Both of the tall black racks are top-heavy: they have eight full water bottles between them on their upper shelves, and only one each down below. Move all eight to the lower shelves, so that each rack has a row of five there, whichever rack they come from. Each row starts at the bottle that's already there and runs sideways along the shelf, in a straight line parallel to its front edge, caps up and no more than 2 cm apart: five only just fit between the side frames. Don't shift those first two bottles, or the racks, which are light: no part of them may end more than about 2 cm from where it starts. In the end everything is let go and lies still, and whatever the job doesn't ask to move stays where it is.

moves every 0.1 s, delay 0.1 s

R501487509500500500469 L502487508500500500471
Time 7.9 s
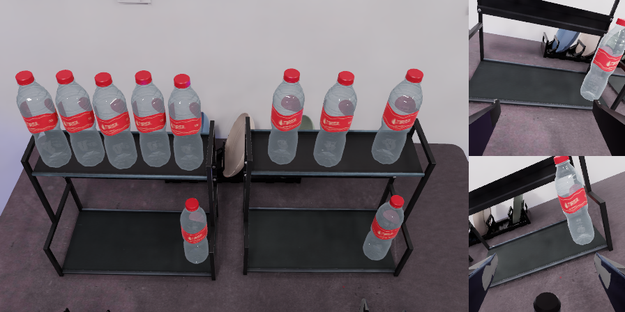C547 R580714341503521598593535490092 L432719341518522596597478487092

R503475518501500499469 L504473517501500500471
R505454529505500497482 L506451528506499501482
R506443536508500494500 L507439535509498502500
R506438540511501492500 L507433538512497502500
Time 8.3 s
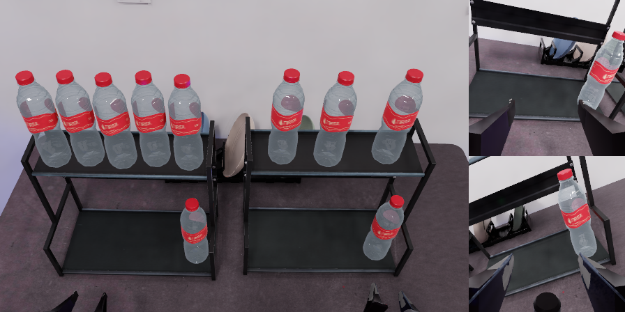C547 R582701350504519598594533490062 L435706350518520596597480486063

R507438540512501490500 L507433538513496503500
R507438540512501489500 L507434537514496504500
R508437539513502488500 L507435537515496504500
R508439539513502488500 L507435537515496504500
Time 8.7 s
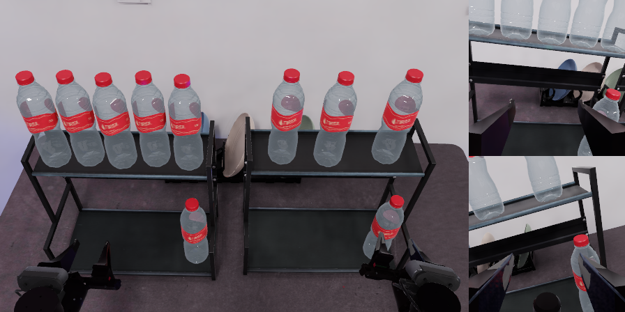C547 R583677366505504600597523494062 L438682365514505599598486487063

R508439539513502488500 L507435536514496505500
R508440539513502488500 L507435535514496505500
R508440539512502488500 L508437536514496505500
R507441538511502489500 L509439536512497504500
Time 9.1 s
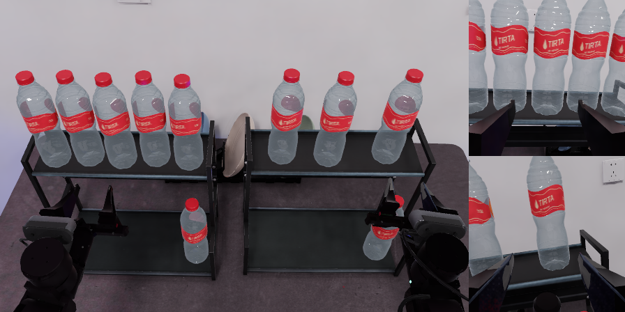C547 R586654381507486599599510494062 L441657380509488599599494490063

R507441538510501490500 L509438536511497504500
R507445538507501493500 L508440535508498503500
R507447538504501494500 L508444535505498502500
R505461531500501497500 L507459529
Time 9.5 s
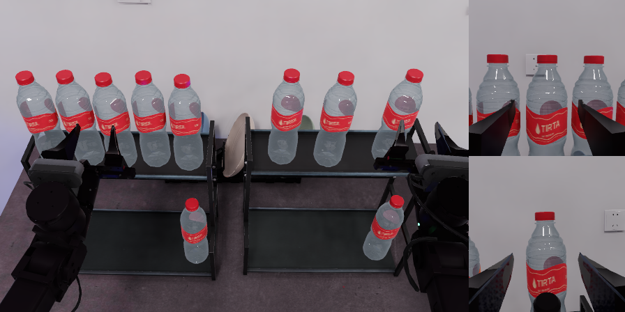C547 R589630395507473596600502494062 L444632394507475597600498492063

R505475526 L506472524
R503492516497500499500 L504489514497500501500
R502503509497500499500 L503500507497500501500
R501506505 L502505503
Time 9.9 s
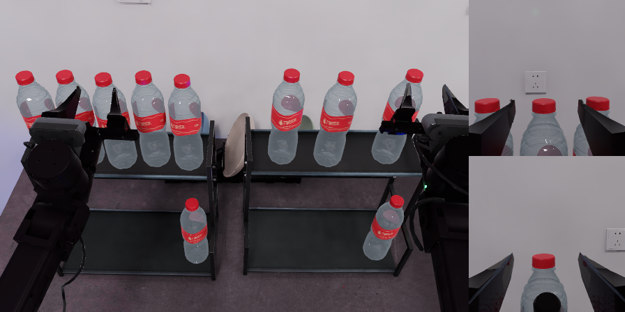C547 R589623401506474596600501494062 L445624399507475597600499493063

R502504503 L502504503
R502505503 L502504503
R502505503 L502504502
R501504503 L501503502
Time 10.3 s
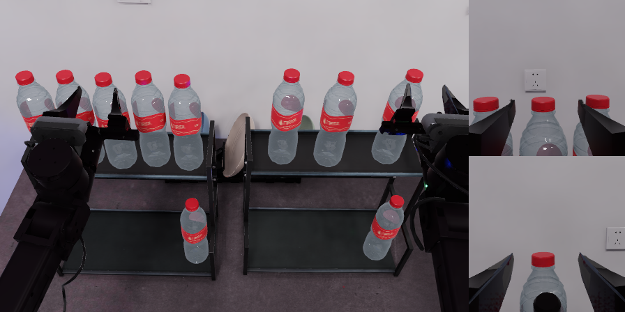C547 R590623401506474596600500493062 L446625399507476597600499493063

R501503502
hold
hold
hold
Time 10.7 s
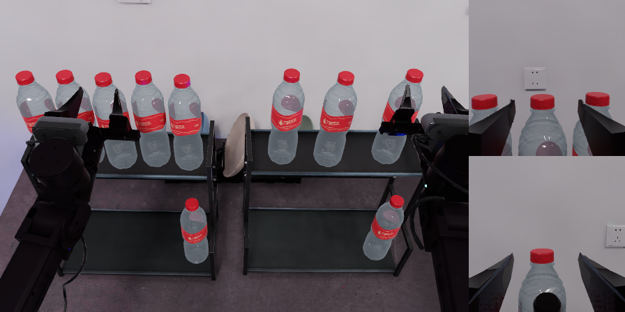C547 R590624402506475597600500493062 L446625400507477597600499493063

hold
R499500512 L499499511
R498500523 L499499522
R498502532 L499502530
R499502534 L500502532
R500501526500500501486 L500500525500501500486
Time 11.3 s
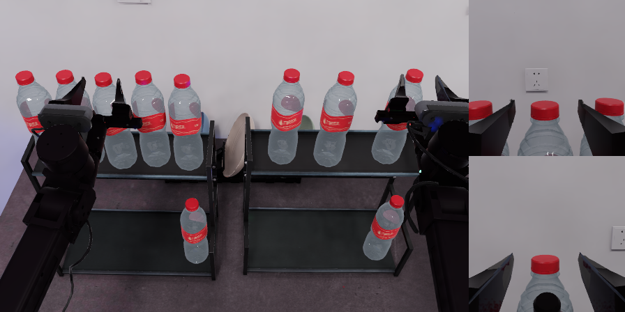C547 R589624413505475597600500495062 L445625410506477597600500494063

R501502518499500501486 L500501517500501500486
R500500509499501501460 L500500508500501500460
R500500503500501501461 L500500503500501500460
R500501501500500501475 L500500501500501500474
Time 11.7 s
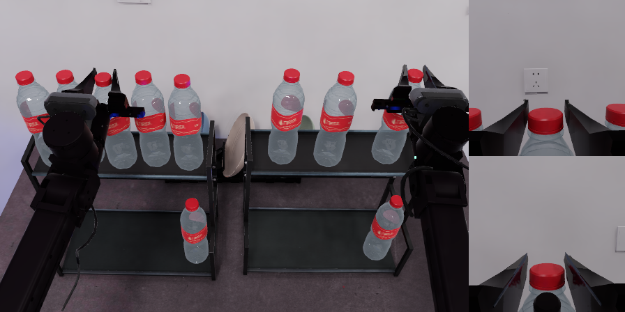C547 R589624417506475597600500494026 L445625414506477597600500494026

R500501501500500500485 L500500501500501500486
R500501501500500500487 L500500501500501500487
R500501501500500500487 L500500501500501500488
R499501501500500500488 L500500500500500500488
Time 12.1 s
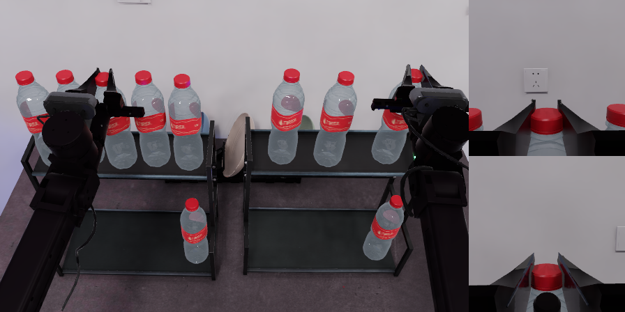C547 R589624417506475597600500494023 L445625414507477597600500493023

R499495499 L500494499
R499489498 L500488497
R500485497 L500484496
R499480494 L499479494
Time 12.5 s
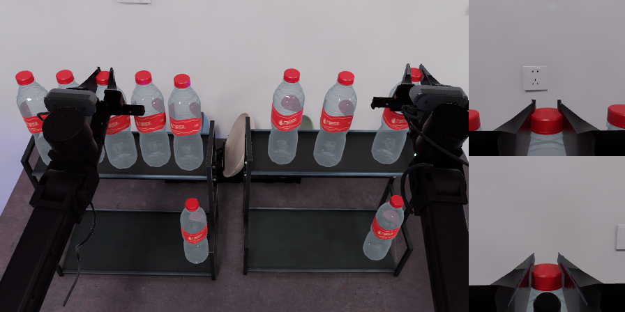C547 R589624418506479597600500494023 L446625415507481598600500493023

R499480493 L499479493503500498490
R499481492504500500490 L499480491505500498490
R499481492506500500490 L498480491507500498490
R499481492506500500490 L498479491507500498490
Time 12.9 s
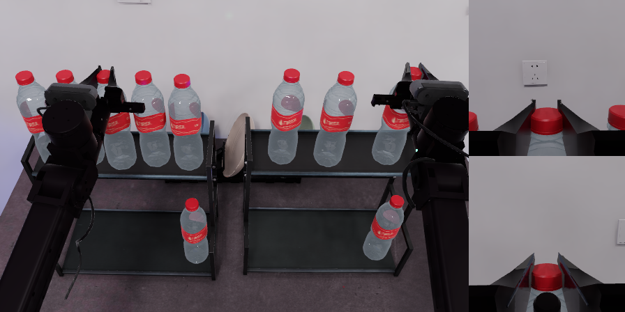C547 R589624418506482598600500494023 L446625416507484598600501493023

R500481492506500500490 L499480491507500498490
R500481492506500500490 L499480491507500498490
R499482492506500500490 L499480491507500498490
R500484493506500499490 L499483492506500499490
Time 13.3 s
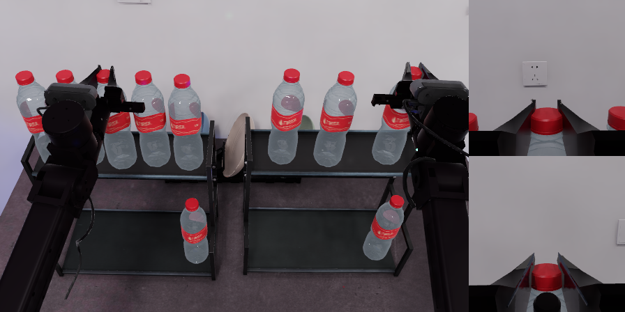C547 R589623418506481598600500494023 L446624416507482598600500493023

R500486494505500499490 L498486493504500499490
R500489495504500500490 L499491495
R500494496 L499495498
R500497498
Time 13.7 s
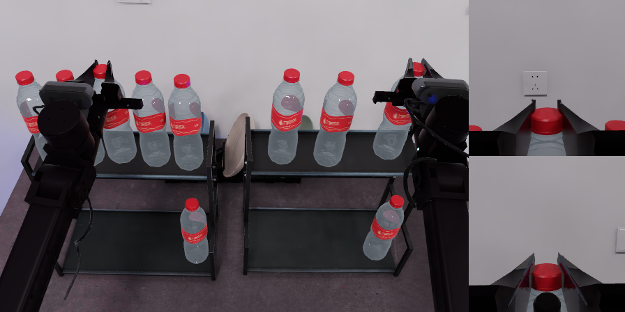C547 R589620417506477597600500494023 L445620414507478597600500493023

hold
R500502501 L500503501
R500503501 L500503501
R500502501 L500502501
R500502501
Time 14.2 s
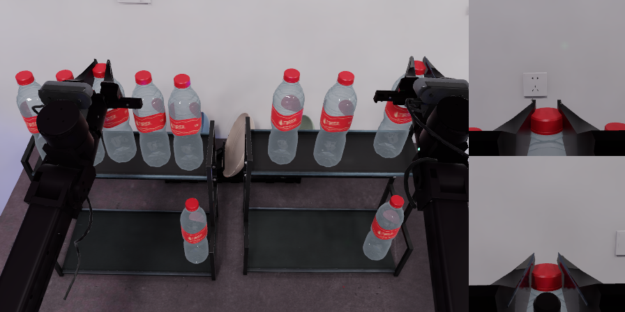C547 R589619417506476597600500494023 L445620414507478597600499493023

hold
hold
R497496487 L500498486
R493492472 L500494472
R488490453 L502493453501502500490
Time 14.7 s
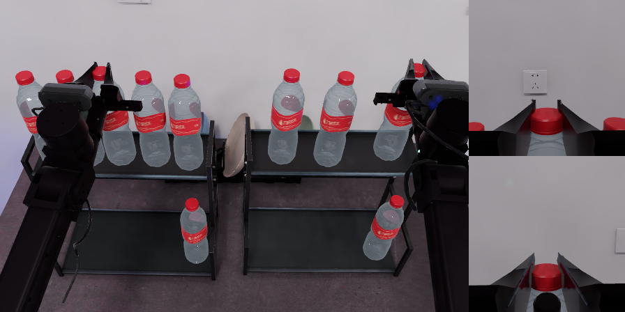C547 R589620413506478597600500494023 L445621410507481598600499493023

R485490441 L502493442502503500490
R483506446 L504509447502504500490
R484521455 L505524457502504500490
R485545471499500499490 L508546472500505500490
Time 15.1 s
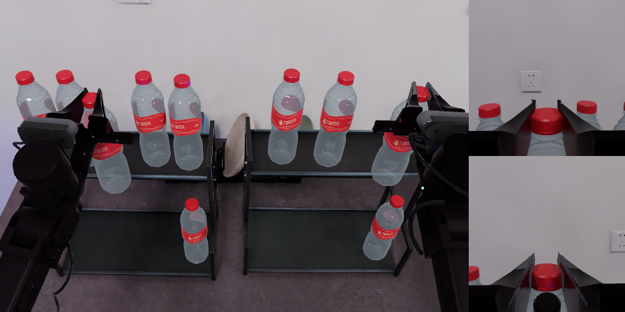C547 R581620391505475597600501496023 L446623389511478597599499488023

R487558479 L510558481500506501490
R489564488500500499490 L512562489501507500490
R490562493 L513560493503508500490
R492560499503500500490 L513557497504508499490
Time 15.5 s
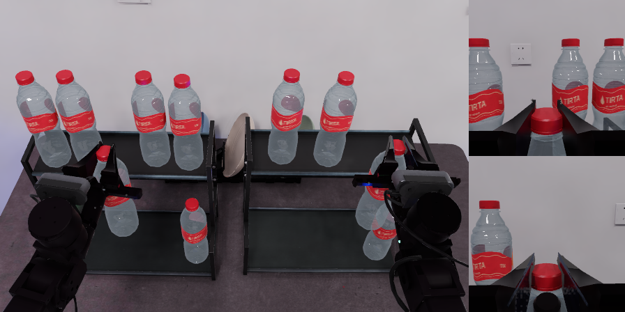C547 R577646385504480598600500496023 L450650384518482597598500481023

R493559503504499500490 L513556500505508499490
R496559508504499500490 L515555506505507499490
R497559512503499500490 L517555511504507499490
R503555520503499500490 L520552520503506499490
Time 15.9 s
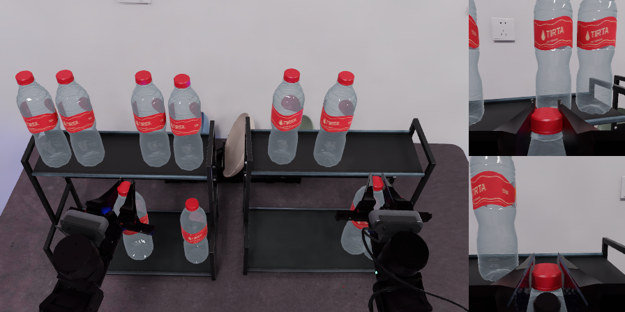C547 R575673388503480598600500497023 L455676387527482595596500473023

R508552527504499500490 L523547526504506499490
R513540527504500499490 L521536526504505499490
R512531524504500499490 L518528523504503499490
R508521516504499500490 L513518517504501499490
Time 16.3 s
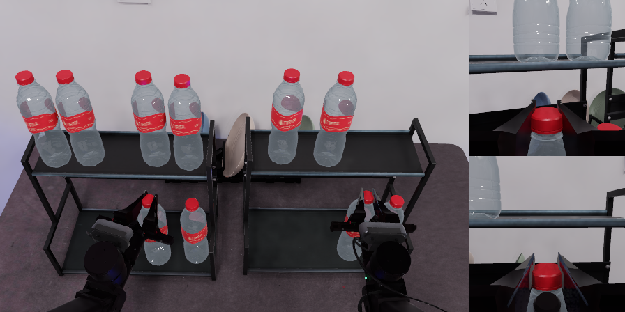C547 R580693398504480598600500496023 L462695397532482593595500468023

R505516511504499500490 L509513511504501498490
R502512506503498500490 L505510505503500499490
R501510504 L502511503
R500509502 L501509501
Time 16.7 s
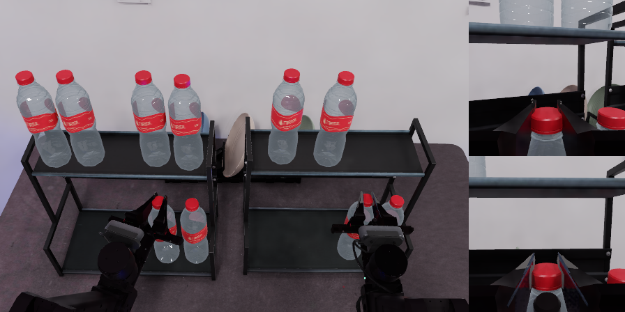C547 R581699401503478597600500497023 L465700400533480592594499467023

R499508501 L501509501
R499506500501500500526 L500506500501500500527
R499505500500500500526 L500504500501500500527
R499509501497500500517 L500506500499500501518
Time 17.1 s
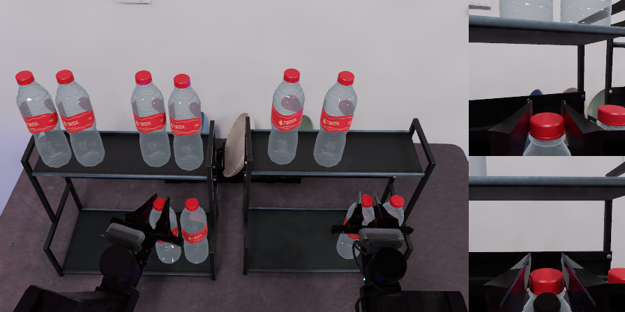C547 R581695401503468595600500497045 L465696399532470590594500467046

R499524504491499500500 L501522503492500503500
R499527505489499500500 L501526504491500503500
R500524504491500500500 L501526504491500503500
R500516503494500500500 L501522503493500503500
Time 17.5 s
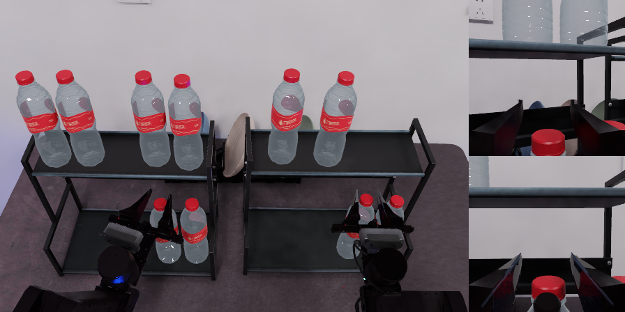C547 R581699401503473596600500497047 L465698399532473591594500467048

R500508502497500500500 L501515502495500502500
R500503501 L500508501497500501500
L500503501
hold
